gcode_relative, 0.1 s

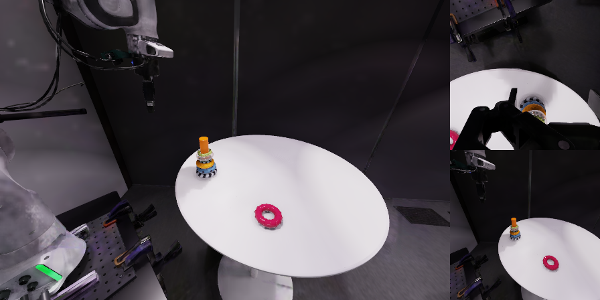R 387 103 345, -9 9 -99, 38 92 5, 88. Camera 189 -506 490, 59 65 -48, 73 -68 -2

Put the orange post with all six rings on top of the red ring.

G91 G1 X23.8 Y-6.8 Z-13.8 A-0.8 B-0.8 C-1.1 S88.4
